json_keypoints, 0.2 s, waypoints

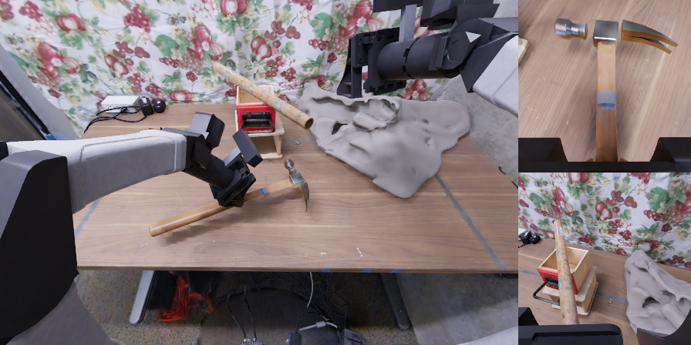R 467 -175 312, 85 31 -41, 35 -94 1, 64. L 364 85 69, 25 -56 -79, -92 -38 -2, 27. Camera 6 23 545, 69 1 -73, 0 -100 -1
{"right": {"points": [364.2, -212.8, 362.1, 452.2, -135.8, 312.2, 481.3, -214.5, 312.7]}, "left": {"points": [334.3, 151.9, 164.0, 342.1, 75.9, 68.6, 385.5, 93.7, 69.4]}}

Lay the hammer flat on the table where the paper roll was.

{"right": {"points": [364.1, -212.7, 362.1, 452.2, -136.0, 312.2, 481.2, -214.2, 312.7]}, "left": {"points": [337.7, 109.5, 144.9, 352.5, 41.1, 46.9, 371.3, 47.9, 47.1]}}
